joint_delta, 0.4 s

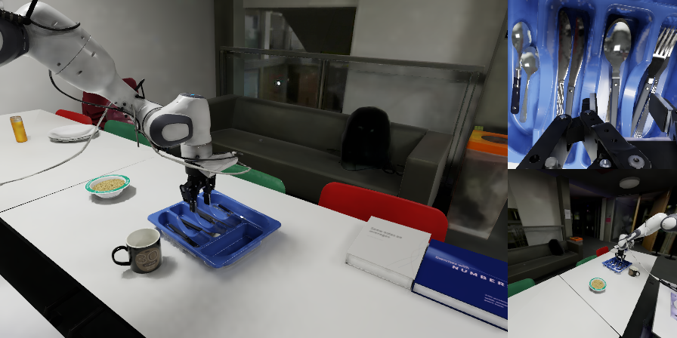R joints -16 32 -5 -104 3 137 -112, 613 -227 106, 0 -3 -100, -100 -2 0, 57. Camera -8 -841 624, 76 51 -41, 57 -82 2

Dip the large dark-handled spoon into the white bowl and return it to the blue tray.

R488531510540515484487501
